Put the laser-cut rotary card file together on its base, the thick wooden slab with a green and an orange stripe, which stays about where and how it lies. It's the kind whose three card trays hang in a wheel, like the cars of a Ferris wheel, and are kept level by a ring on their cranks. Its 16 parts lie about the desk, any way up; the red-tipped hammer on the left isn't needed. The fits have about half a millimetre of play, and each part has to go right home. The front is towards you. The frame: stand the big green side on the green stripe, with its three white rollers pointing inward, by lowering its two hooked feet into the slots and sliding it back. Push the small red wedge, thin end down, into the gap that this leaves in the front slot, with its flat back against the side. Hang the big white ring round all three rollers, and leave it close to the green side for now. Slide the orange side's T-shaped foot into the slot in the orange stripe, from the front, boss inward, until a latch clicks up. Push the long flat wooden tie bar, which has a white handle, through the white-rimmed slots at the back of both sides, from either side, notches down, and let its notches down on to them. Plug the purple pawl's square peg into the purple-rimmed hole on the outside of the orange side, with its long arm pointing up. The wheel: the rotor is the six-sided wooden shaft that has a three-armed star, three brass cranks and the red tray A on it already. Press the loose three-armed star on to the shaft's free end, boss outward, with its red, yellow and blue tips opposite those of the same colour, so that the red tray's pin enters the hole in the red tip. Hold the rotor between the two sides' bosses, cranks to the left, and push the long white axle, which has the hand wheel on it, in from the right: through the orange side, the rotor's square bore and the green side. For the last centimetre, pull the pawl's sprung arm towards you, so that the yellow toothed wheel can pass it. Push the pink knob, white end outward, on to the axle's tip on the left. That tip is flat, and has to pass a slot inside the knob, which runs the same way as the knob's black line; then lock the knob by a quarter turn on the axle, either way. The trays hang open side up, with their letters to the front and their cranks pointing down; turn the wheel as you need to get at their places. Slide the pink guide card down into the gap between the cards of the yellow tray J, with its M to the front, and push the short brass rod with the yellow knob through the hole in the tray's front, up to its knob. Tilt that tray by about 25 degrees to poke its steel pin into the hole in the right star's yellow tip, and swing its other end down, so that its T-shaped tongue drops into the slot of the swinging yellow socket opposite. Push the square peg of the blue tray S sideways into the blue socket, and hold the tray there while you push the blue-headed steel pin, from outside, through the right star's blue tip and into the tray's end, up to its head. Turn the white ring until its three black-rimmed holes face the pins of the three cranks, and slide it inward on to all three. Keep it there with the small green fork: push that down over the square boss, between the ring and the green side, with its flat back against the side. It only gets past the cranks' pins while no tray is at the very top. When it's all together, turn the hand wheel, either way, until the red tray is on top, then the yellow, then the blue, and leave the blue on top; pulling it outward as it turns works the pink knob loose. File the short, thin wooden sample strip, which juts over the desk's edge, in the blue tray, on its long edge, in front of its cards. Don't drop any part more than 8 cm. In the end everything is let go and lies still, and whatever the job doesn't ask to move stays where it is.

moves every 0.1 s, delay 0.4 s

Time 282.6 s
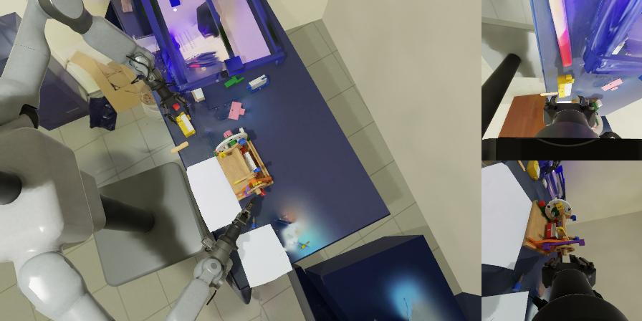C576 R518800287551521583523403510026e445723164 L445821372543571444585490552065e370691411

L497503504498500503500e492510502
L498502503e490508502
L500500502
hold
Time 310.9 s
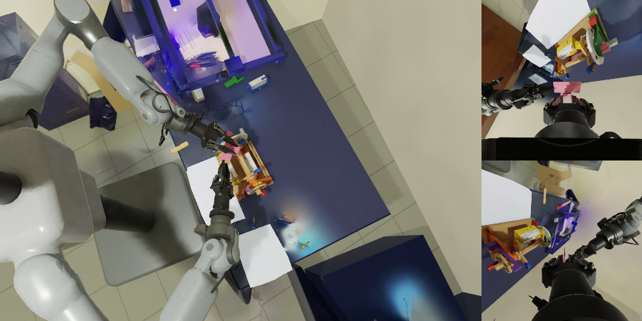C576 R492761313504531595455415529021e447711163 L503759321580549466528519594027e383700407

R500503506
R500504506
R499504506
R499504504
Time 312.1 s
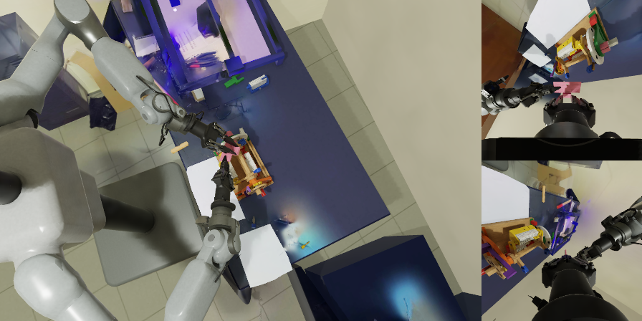C576 R492763319504531595456415530003e451713167 L503759321580549466528519594027e383700407

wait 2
L500500500500500499514
L500500500500500499512
L500500500500500500511
R502499500
R502499500
R502499500
R502499499
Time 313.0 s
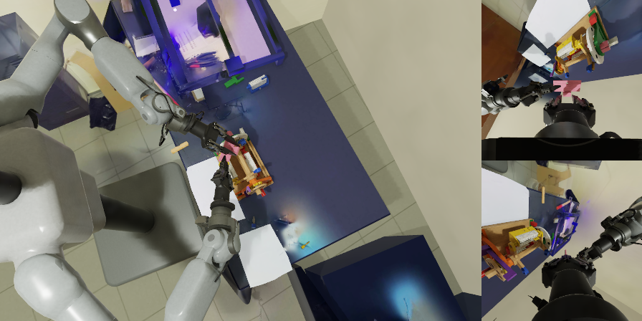C576 R492764319503532595457415530003e451714167 L503759321581549466528519594037e383700408

L488492505
L477486509
L475484510
L484490503
L487492502
L486493503
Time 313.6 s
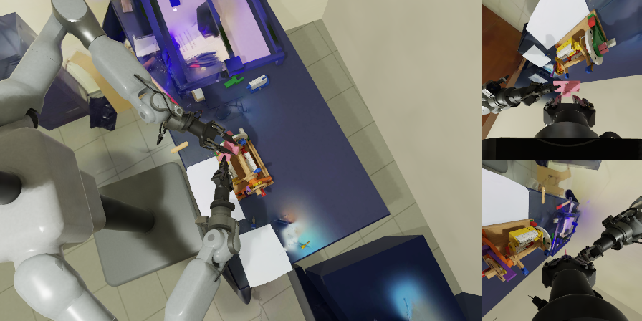C576 R491764319503531595457415530003e451714167 L500757322580549467528518594038e380699408

L487492505
L489494502
L491495502
L492496501e489504502
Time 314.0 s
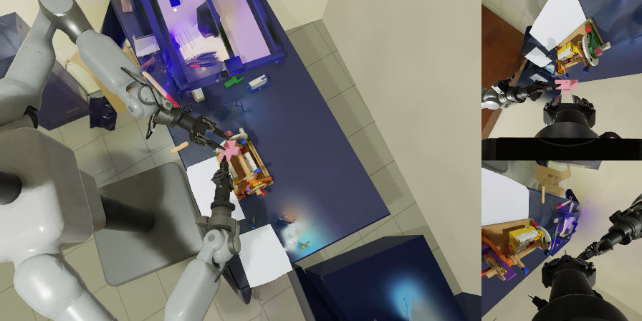C576 R492763319503531595457415530003e451713167 L494753325581549467528518594038e372698411

L494496501e491504502
L494497501
L494498502
L495497501
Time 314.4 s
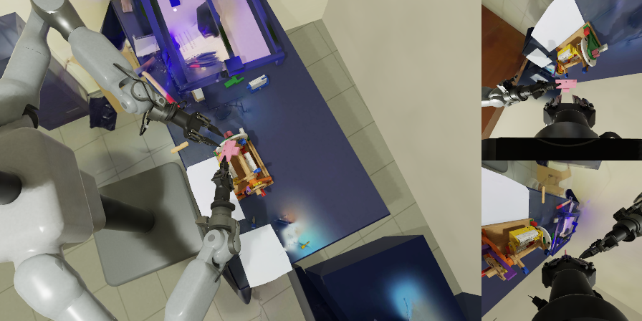C576 R492763319503531595457415530003e451713167 L489750327581549467528518594038e366697412

L496497500
L498498500
hold
hold
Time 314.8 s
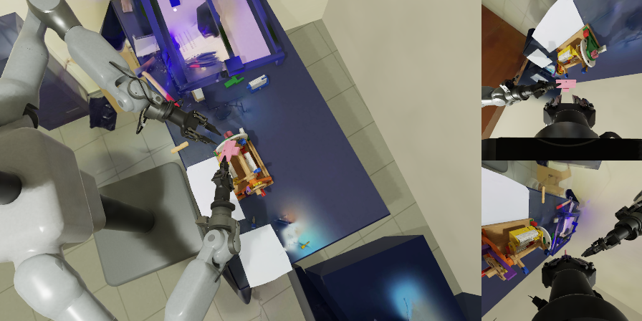C576 R492763319503531595457415530003e451713167 L487749327580549467528519594038e364698413

hold
R501500501500496493498
R502500501501491486498
R503500501501489484498
R503502501500489485498
R503501501500489485498
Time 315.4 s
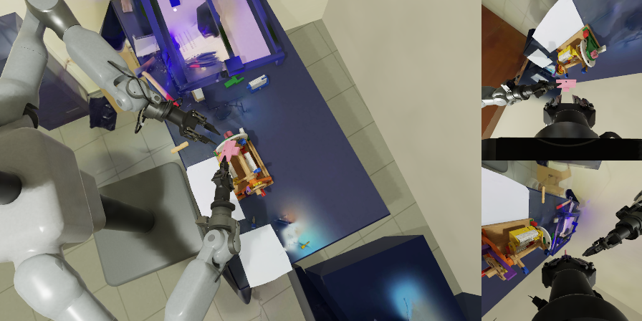C576 R492763318503531595455416529003e451714167 L487749327580549466528519594038e363698413

R504501501500490484498
R504501502500490484498
R503501502500489485498
R503500502501489485498
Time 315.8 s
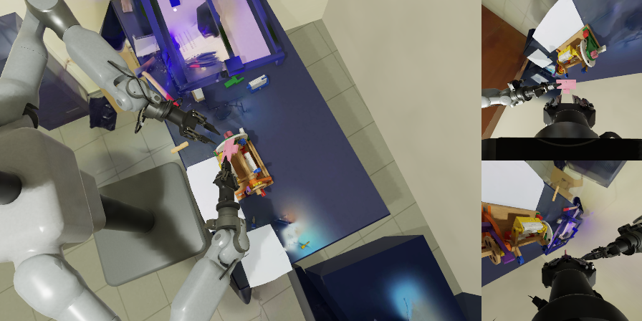C576 R493763318495531595433428519003e453714170 L487749327580549466528519594038e363698413

R504500502501489484498
R503501502500489484498
R503500502500489484498
R503500502500489484498
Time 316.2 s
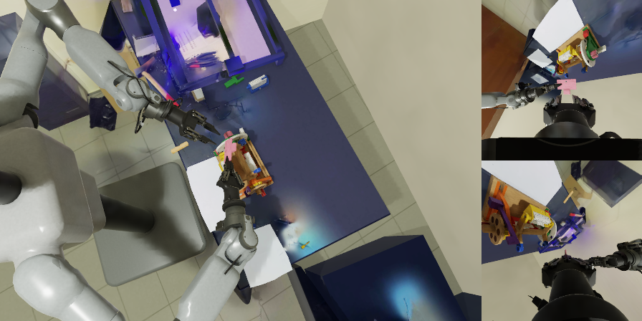C576 R494763318487532594416446507003e456713173 L487749327580549466528519594038e363698413

R503500502500489484498
R503500502501489485498 L500500499497496506506
R503500502501489485498 L500500498494493511506
R503501502500490484498 L503497496494492512500
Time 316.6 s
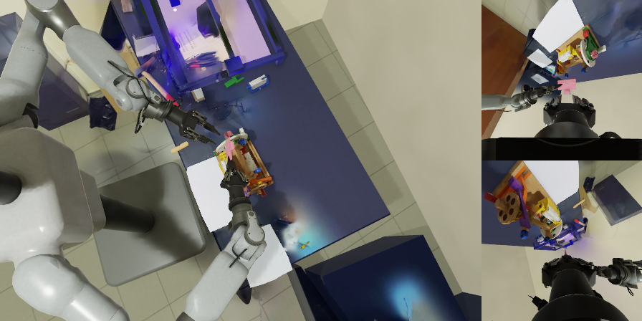C576 R495763318480536591406468492003e459712177 L487749327580549466528519594038e363698413

R503500503500489484498 L504498498494491513500
R502500502501489484498 L504497497494491513500
R503500502501489484498 L504498499494491512500
R502501501500489485498 L504498499494491512500e519499495
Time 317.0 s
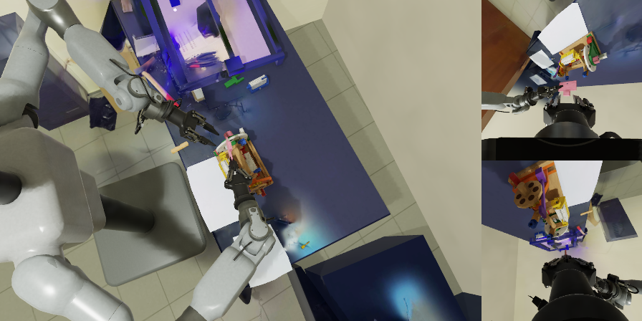C576 R496764318475540588403490477003e462710181 L486750327577556469519527594043e366697412

R503500502500489484498 L504499499494491513500e520500494
R503500502500489484498 L504499497494492513500
R502499502500489485498 L504499499494491513500
R502500502500489484498 L504498500494491513500
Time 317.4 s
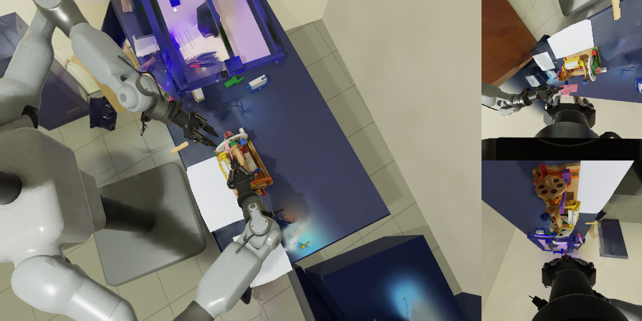C576 R497764318471546584409513462003e465708185 L487750326568568472500538593044e374693410

R502500503501489484498 L505498500494491513500
R502499503501489485498 L505499500494490513500
R503500502500489484498 L505498500494490513500
R503500502500489484498 L505499500494490513500e519502491
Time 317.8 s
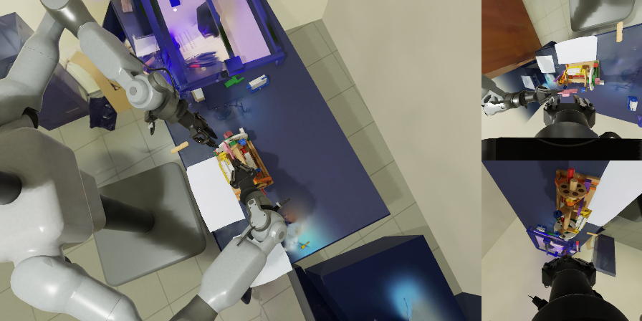C576 R499764318470553579421533448003e467706189 L487750325556578473480544587044e381692408

R502499502501489484498 L505499500494490513500e518504491
R500499502501493491498 L503501499496494508500
R498499502 L504500501
R498501501
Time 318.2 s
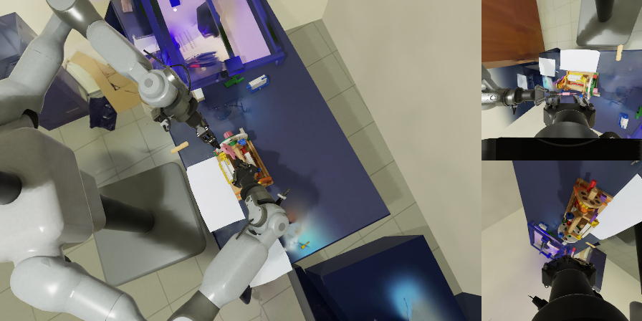C576 R500764318470560575440550437003e468703191 L487750324544586472460546579044e388690405

hold
R498501501
R498501501
hold
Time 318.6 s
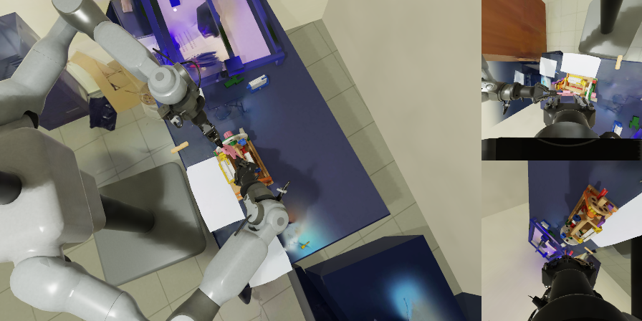C576 R501764319471562573452556433003e469702192 L488749324538588471450546574044e392690403

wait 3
L503509497
L505515495
L504516496
L504512498
L504510498
L504509497
L503507498
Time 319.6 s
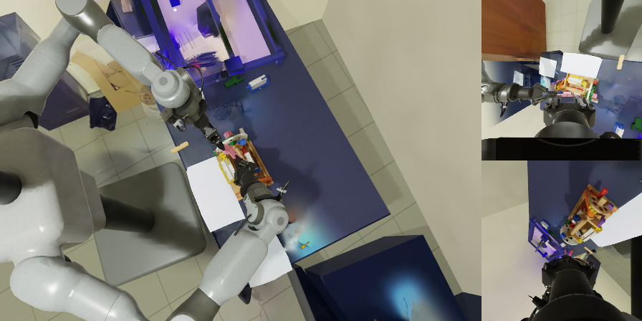C576 R500764319471562573452556433003e469702193 L489753323538588471450545574044e394692402

L502506499
L502506499
L502506499
L503506499
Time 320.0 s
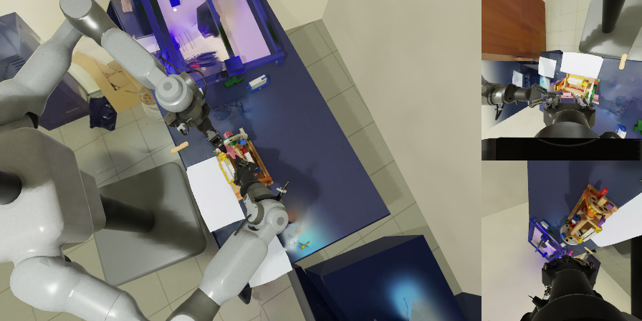C576 R500764319471562573452556433003e469702193 L491757322537588471450545574044e396693401

L503506499
L501504499501500499460
L500501500501500499460
L499500499500501500469e500505501
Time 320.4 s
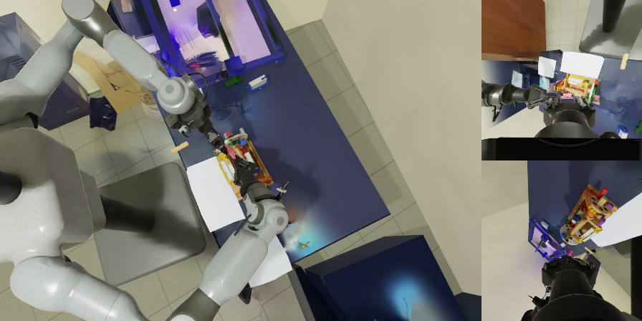C576 R500764319471562573452556433003e469702193 L492759321537588471450545574044e396694400

L500500499499501500474e500505501
L500500499499501500474
L500499499500500500474
hold
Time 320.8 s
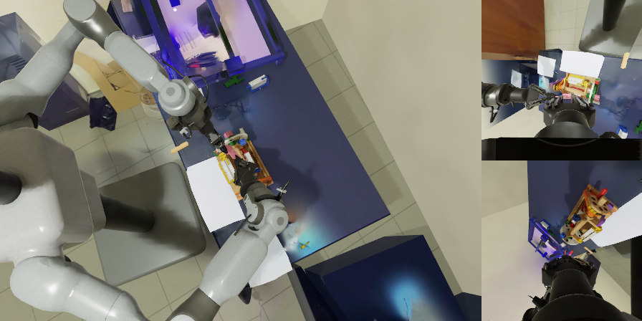C576 R500764319471562573451556433003e469702193 L492760321538588472450545574028e397694400

hold
hold
hold
hold
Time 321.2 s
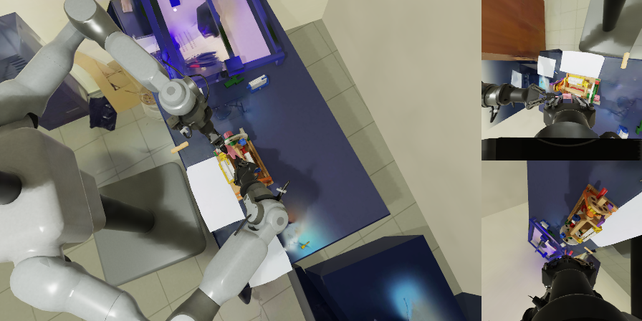C576 R500764319471562573451556433003e469702193 L492760321538588472450545574028e397695400

hold
R501500500500501500514
R501500500500501500512
R500500499500500500510
L499502502
L499502502
L500501502
L500501503
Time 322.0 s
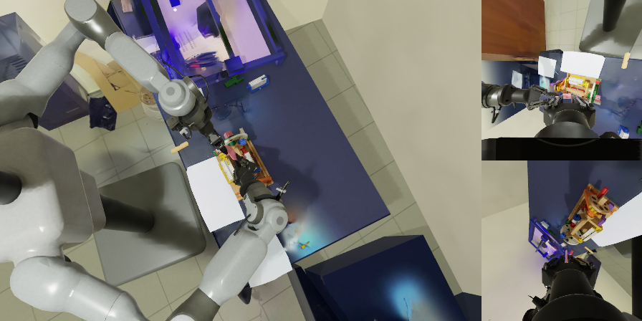C576 R500764319471562573451556433013e469702192 L492759320538588472451545574028e397695400

R504492491 L500501502
R508485482
R512479477
R513478477
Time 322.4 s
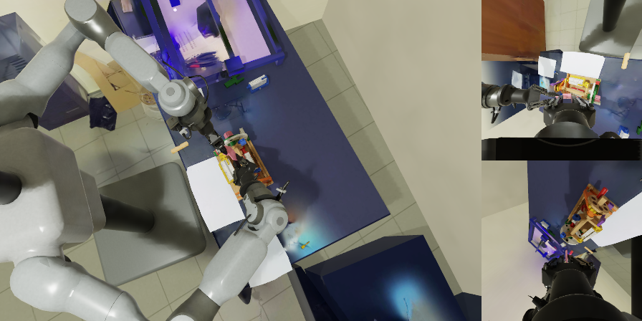C576 R500764319471562573451556433014e468702192 L492760320538588472451545574028e397695400

R508486487
R504494496e499503497
Re500505500
hold
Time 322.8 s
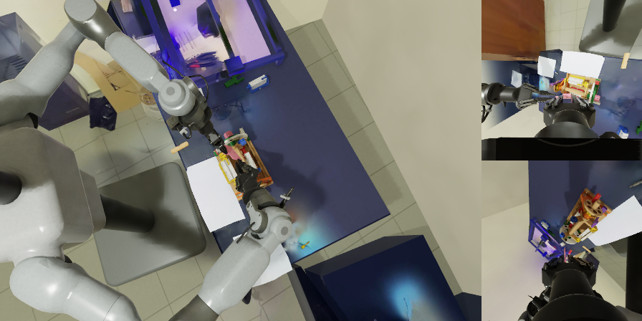C576 R502759312470562572451555432014e467700189 L492760321538588472450545574028e397695400

hold
hold
hold
R505498486 L500501500497494500490
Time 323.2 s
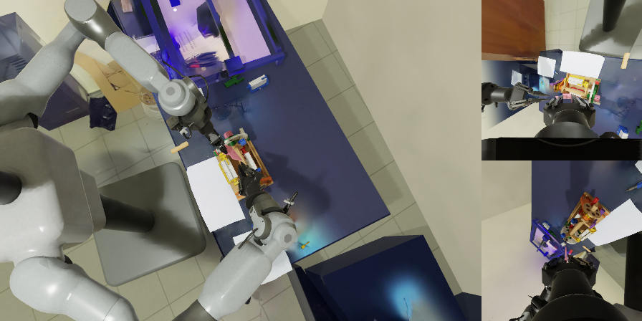C576 R504756310471562573451556433014e466700187 L492760321538588472450545574028e397696400

R511496472 L500502499494488500490
R514495474 L498502498494490500490
R514493474 L498501497494490500490
R513493470 L499501497494487500490
R514493474 L498501497495491500490
R509496488 L498501496494490499490e495512503
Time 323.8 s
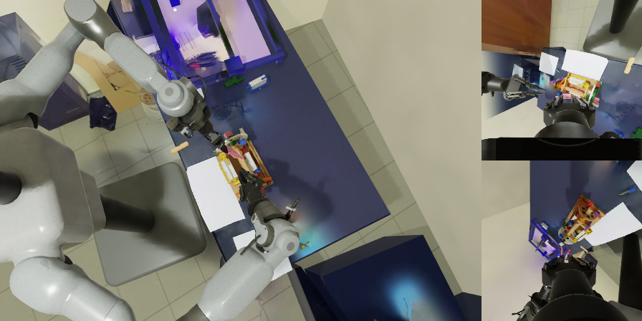C576 R506756303471562572452556432014e465700185 L492761321541587472443548566028e396697401

R503497498e499506499 L499501499492484499490
R501498500e500507500 L497503496491484500490
L497502496491484500490
L498502497492483500490
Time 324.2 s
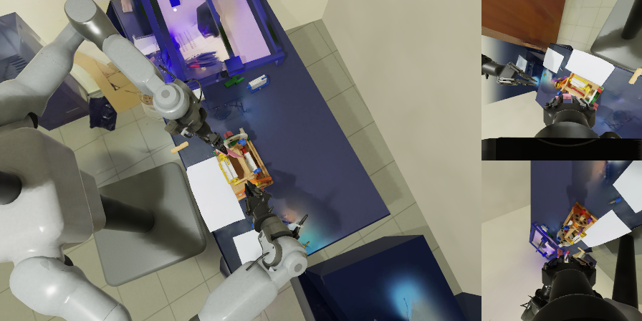C576 R510755293471562573451556433014e463700182 L492761320545585472433553552028e395700402

L498502496492484500490
L498502495491484500490e499520499
L498503496491484500490e497525498
L499503497489489500490
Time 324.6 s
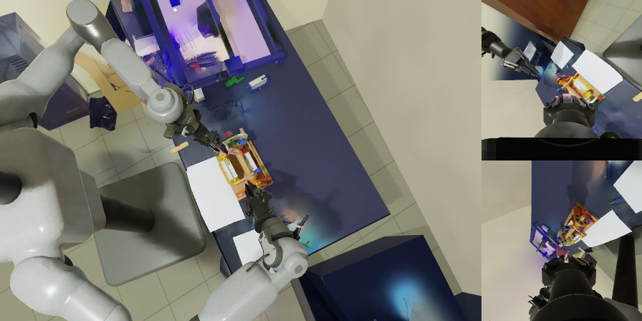C576 R510754293471562573451556433014e463701181 L492763320553581475423558527028e393705403

L499500492493495500490
L499499500500493500490e512381492
L500499500499487499490e520340478
L501501518499478499490e515356472
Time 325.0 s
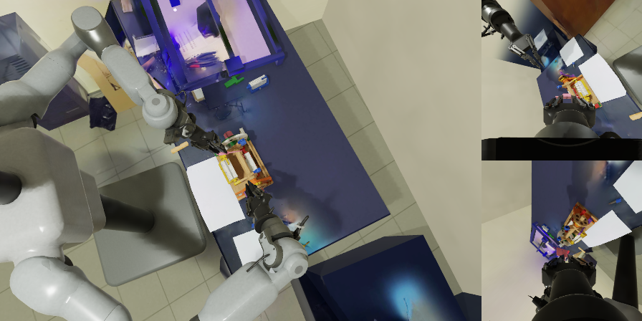C576 R510754293471562573451556433014e463701181 L491764319558578477420560502028e392710402

Re500506500 L503505533497471500490e508392470
Re500507500 L503506533496469500490e507426472
L502505524495472500490e508456477
L499505511494478501490e509481485
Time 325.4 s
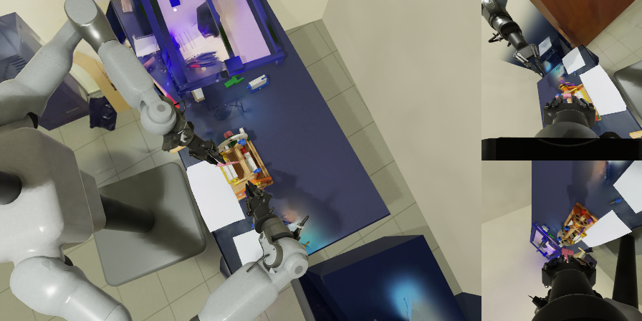C576 R510754293471562573451556433014e463702181 L490764310558576472419558491028e396690399

L499503501493483500490
L500502497492484500490
L498504495492484501490e510504493
L500503496492484501490e512497489
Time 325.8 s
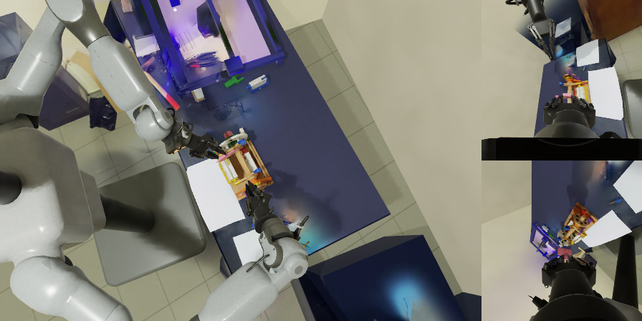C576 R510754293471562573451556433014e463703181 L490767318564575488427556459027e399669392

L501503497493484500490
L502503499492483500490
L501505496492483501490e512495486
L503503497492483501490e513490483
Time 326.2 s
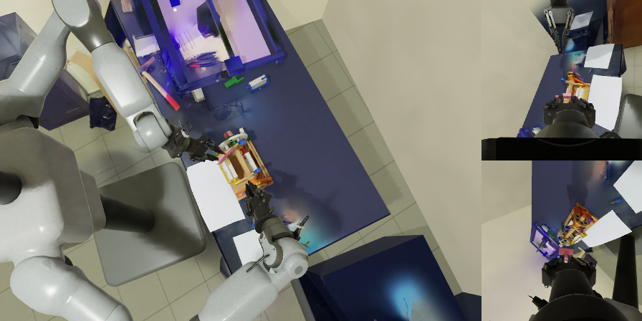C576 R510754293471562573451556433014e463703181 L490768318566575496440549437027e403671390

L504502499493483501490
L504504501493483501490
L504505497492483502490
L504505497492483502490
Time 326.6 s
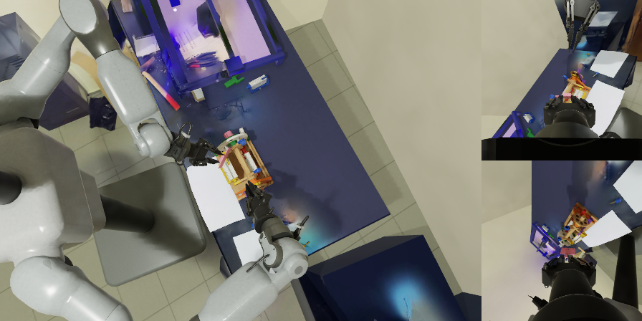C576 R510754293471562573451556433014e463703181 L489771317564577503458539418027e408672386

L506504497492483502490
L506506497492483503490
L507507498492483504490
L508507498492483504490e509523498
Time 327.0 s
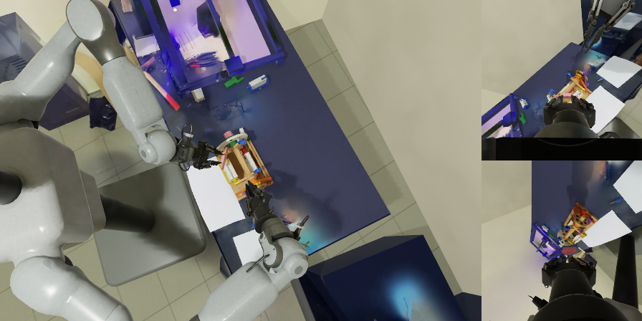C576 R510754293471562573451556433014e463703181 L490773318560579511479529407027e412673382

L509507499492483504490e509527499
L509510497491483506490
L510509498492483506490
L511507499493485505490
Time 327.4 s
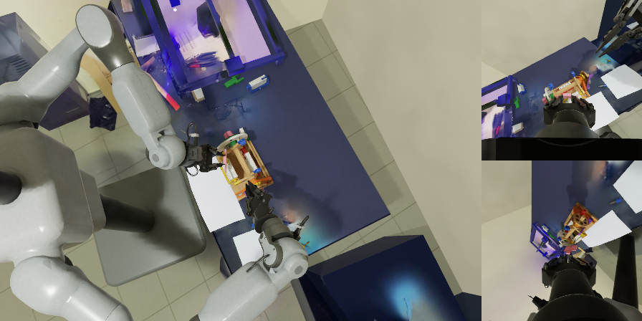C576 R510754293471562573451556433014e463703181 L492776317552584516501518402027e416678379

Re500505501 L509507500493487505490e505527499
Re500505501 L508505500494489504490e503529501
L504504499496494502490
L504502499497495501490
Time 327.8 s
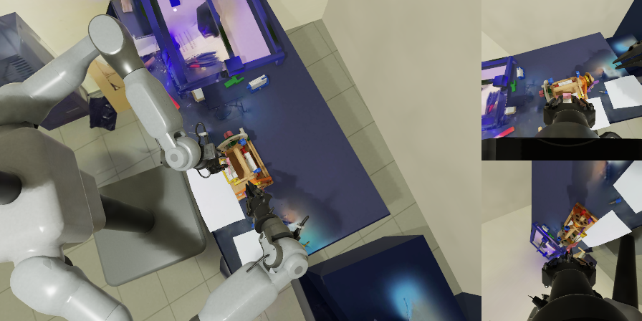C576 R510754293471562573451556433014e463703181 L494780317541590517524508403027e420686378

L504503499497494502490
L505504500497493503490e503517497
L505503499497493503490e503520498
L504504498496493503490
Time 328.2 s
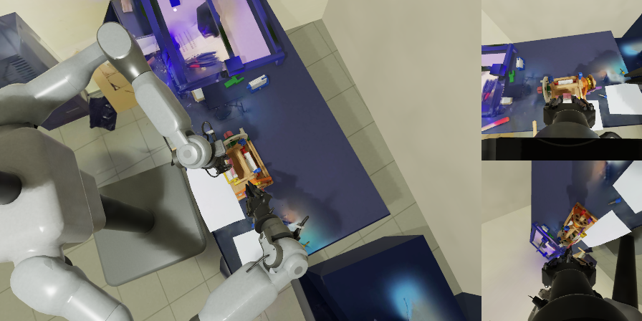C576 R510754293471562573451556433014e463704181 L496782317534593516535503406027e421694378

L503501498497496501490
L502499499
hold
hold
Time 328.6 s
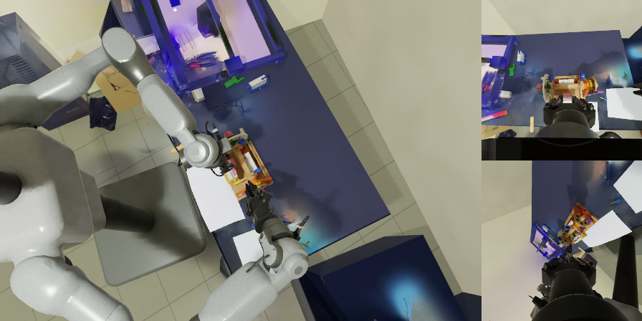C576 R510754293471562573451556433014e463704181 L498784317529595515543501410027e422699377

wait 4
L499503498506501503490
L498507496511502506490
L498508493508502504490
L500507500e503510494
L500506503e499511501
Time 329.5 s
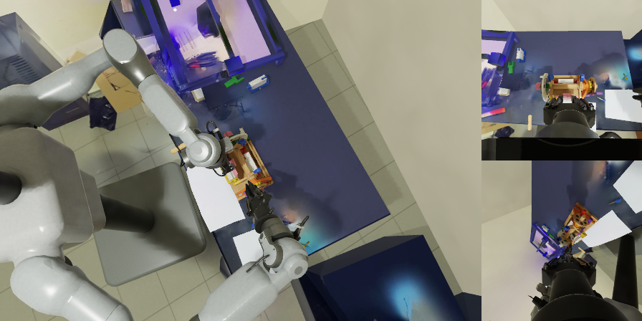C576 R510754293471562573451556433014e463704181 L498785317527595517546503411027e423700375

L498505499
L500501499
L500500499499500500490
L499502500496499498490
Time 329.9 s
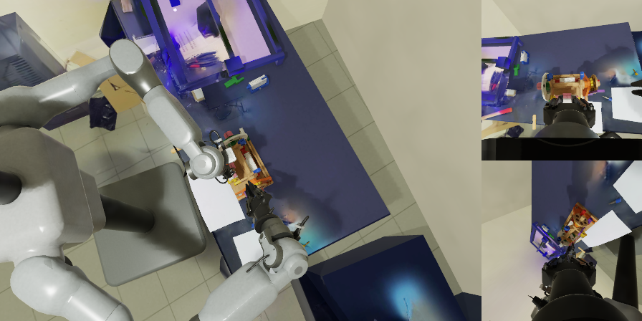C576 R510754293471562573451556433014e463704181 L497787315524594523544511411027e427701369

L499503502493498497490
L498504502494499497490
L497504502496499498490
L497504501
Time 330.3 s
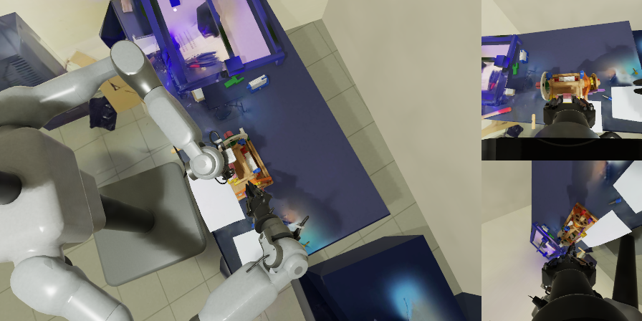C576 R510754293471562573451556433014e463704181 L497788314524595522544509411027e426703370

L499502501e497507503
Le499506501
hold
hold
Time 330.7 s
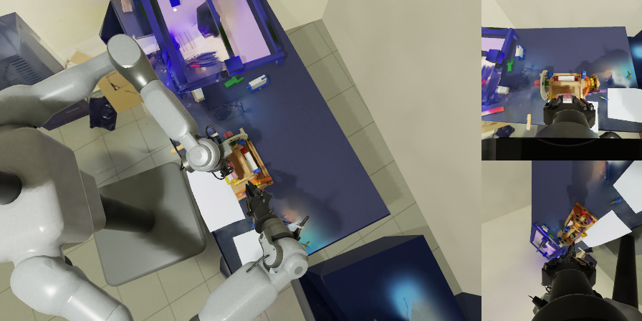C576 R510754293471562573451556433014e463704181 L497790315527595515546501411027e423705375

hold
hold
L499505500501500497490
L498510499502500494490
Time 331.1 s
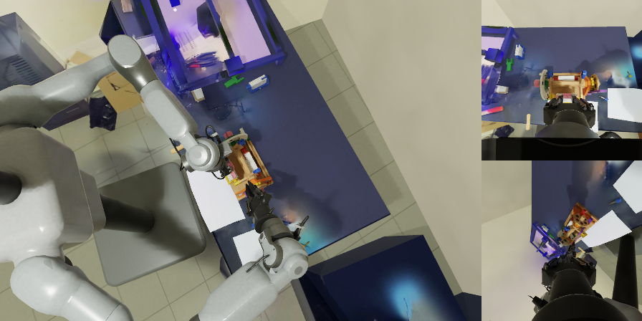C576 R510754293471562573451556433014e463704181 L497790315527595515546501411027e422706376

L496513498503500492490
L496512498504500492490
L496513498504501492490
L497514497504501492490
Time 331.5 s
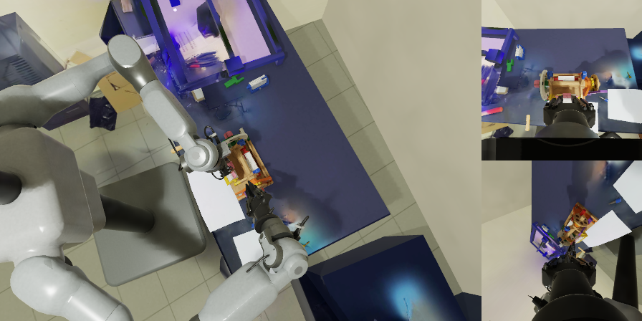C576 R510754293471562573451556433014e463704181 L497791315530594516546500411027e422707376

L498515498503501495490e503497496
L499514498502501498490e505495494
L500512500
L501511500
